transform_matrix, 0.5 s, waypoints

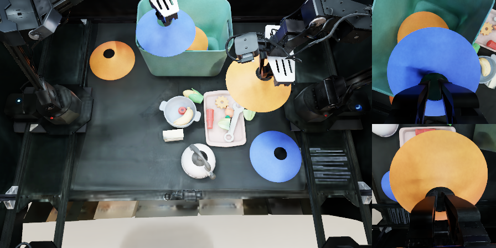R -8 -199 274, 0 12 -99, 100 3 1, 5. L 182 70 271, 5 -10 -99, -92 -38 -1, 10. Camera -318 18 814, 31 -1 -95, -1 -100 1
right matrix: -0.034 0.999 0.003 -0.008 0.992 0.033 0.120 -0.199 0.120 0.007 -0.993 0.274; gripper: 0.005
left matrix: 0.381 -0.923 0.047 0.182 -0.918 -0.384 -0.098 0.070 0.109 -0.005 -0.994 0.271; gripper: 0.010

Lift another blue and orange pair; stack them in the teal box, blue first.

right matrix: 0.034 0.999 0.007 0.016 0.992 -0.034 0.121 -0.182 0.121 0.003 -0.993 0.273; gripper: 0.045
left matrix: 0.481 -0.875 0.060 0.238 -0.869 -0.484 -0.100 0.038 0.116 -0.004 -0.993 0.240; gripper: 0.045
